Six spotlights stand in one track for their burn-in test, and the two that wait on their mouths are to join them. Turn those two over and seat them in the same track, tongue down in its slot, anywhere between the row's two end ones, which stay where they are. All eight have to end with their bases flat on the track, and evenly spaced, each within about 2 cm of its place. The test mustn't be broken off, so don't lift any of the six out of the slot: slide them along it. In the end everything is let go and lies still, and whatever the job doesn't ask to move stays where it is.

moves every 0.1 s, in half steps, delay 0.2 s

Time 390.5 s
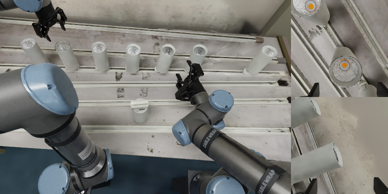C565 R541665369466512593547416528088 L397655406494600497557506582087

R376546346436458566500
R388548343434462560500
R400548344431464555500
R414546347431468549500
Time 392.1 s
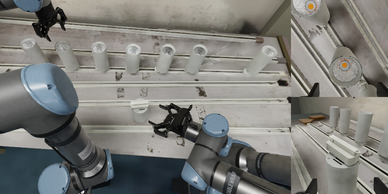C565 R510680319422534552555500583088 L397655406494600497557506582087

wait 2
R498502502
R492506507
R483512515504502502500
R471520524506504504500
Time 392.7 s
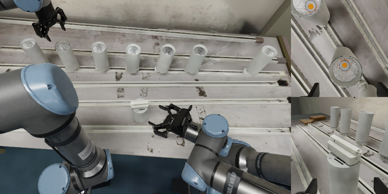C565 R510680318421534552555500583088 L397655406494600497557506582087

R462528533510506505500
R452536537512506507500
R446542540515508511500
R443548542515508513500
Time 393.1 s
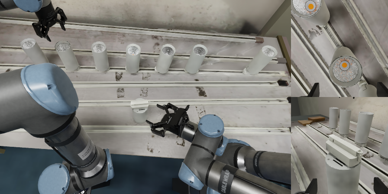C565 R506683321422531554557499582087 L397655406494600497557506582087

R442552540515510515500
R444554538515510515500
R448554533515512517500
R456554529515512517500
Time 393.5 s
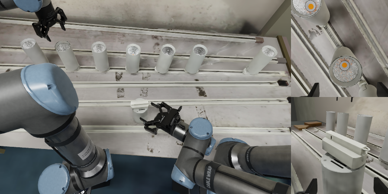C565 R500688326422524558559497581087 L397655406494600497557506582087

R463552524515512519500
R471550520513512519500
R479544515513512519500
R487540511511512517500
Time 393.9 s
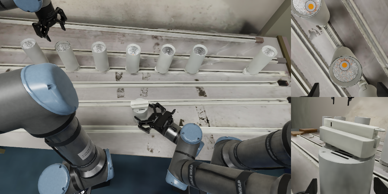C565 R494695330424513564564497577087 L397655406494600497557506582087

R494534506509512515500
R498528504507510516500
R502524502507508514500
R504518502505506512500
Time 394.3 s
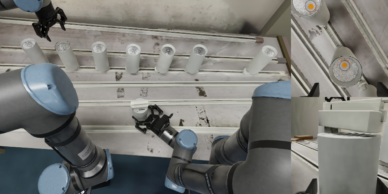C565 R492700331427505568568498574087 L397655406494600497557506582087

R504512500505504508500
R502508500
R502504500
hold
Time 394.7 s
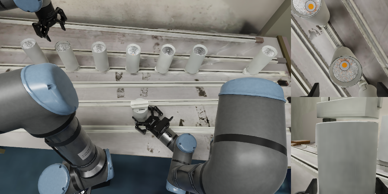C565 R492702331428500569569500572087 L397655406494600497557506582087

hold
hold
hold
hold
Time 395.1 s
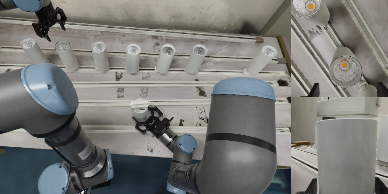C565 R493702331428500570570500572087 L397655406494600497557506582087

hold
R500500500498500500460
R500500500498500500460
R498498500498500500460
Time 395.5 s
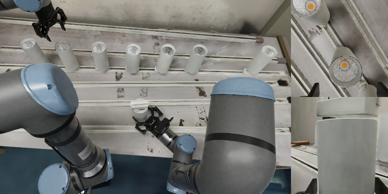C565 R493702331428500570570500572087 L397655406494600497557506582087

hold
R498496500500500500460
R498496500500500500460
R500476500500500500460
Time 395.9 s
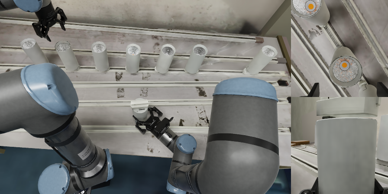C565 R493702331428500570570500572076 L397655406494600497557506582087

R500458500
R501420512
R502390526
R504366538
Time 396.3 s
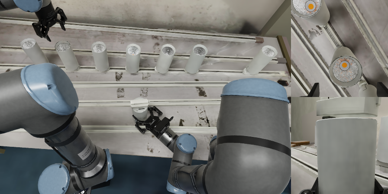C565 R492699331428500570570500572076 L397655406494600497557506582087

R507350546
R508382536534500470490
R508416526566500438490
R505452514596500408490
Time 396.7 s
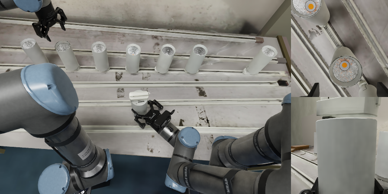C565 R492683336428500570570499572076 L397655406494600497557506582087

R505476508617500386490
R502490504626500376490
R502496502632500371490
R500500502636500367490
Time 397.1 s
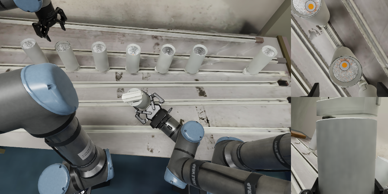C565 R493677337428500570559447561076 L397655406494600497557506582087

R500500502640500365490
R500502502643500360490
R500502502647500356490
R500502502651500354490
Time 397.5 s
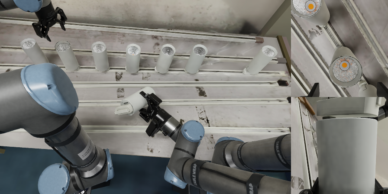C565 R493677337428500570527408528076 L397655406494600497557506582087

R500502502655500350490
R500500500658500345490
R500500500662500343490
R500500500653500352490
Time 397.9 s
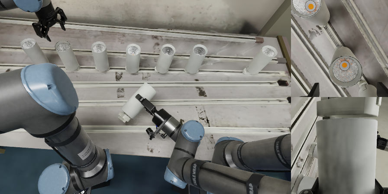C565 R493677338428500570473407473076 L397655406494600497557506582087

R500500500643500360490
R500500500615500388490
R500502500587500416490
R500502500559500444490
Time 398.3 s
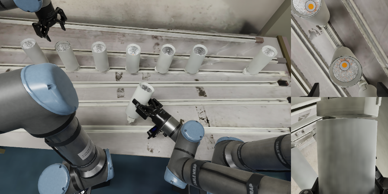C565 R493677338429500570438453437076 L397655406494600497557506582087

R500502500532500468490
R502502500517500485490
R502504500507500492490
hold
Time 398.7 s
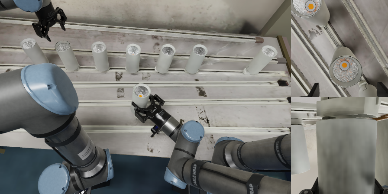C565 R493677338429500570431484429076 L397655406494600497557506582087

hold
hold
hold
hold
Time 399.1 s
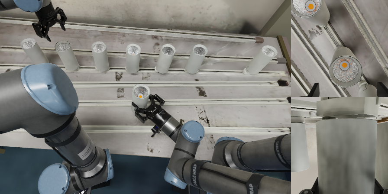C565 R493677337429500570431487429076 L397655406494600497557506582087

hold
hold
R505498508498502500490
R522498525498508496490
R549498551495516490490
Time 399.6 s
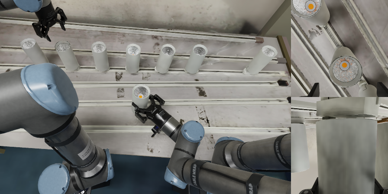C565 R493677338429500570431487429076 L397655406494600497557506582087

R585496581493528484490
R627494608489538479490
R670490625484548473490
R713484633480556469490
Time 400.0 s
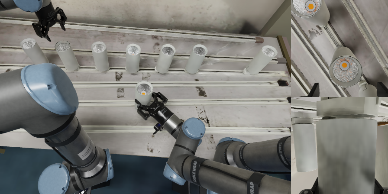C565 R498677343433504574426488434076 L397655406494600497557506582087

R677486601484546475490
R706480593480550475490
R732472579476552475490
R769464567472558474490
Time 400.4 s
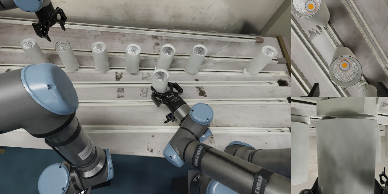C565 R520676358451516585413493451076 L397655406494600497557506582087

R719468546477546479490
R732464527475548480490
R733460507473548482490
R740456489473550484490
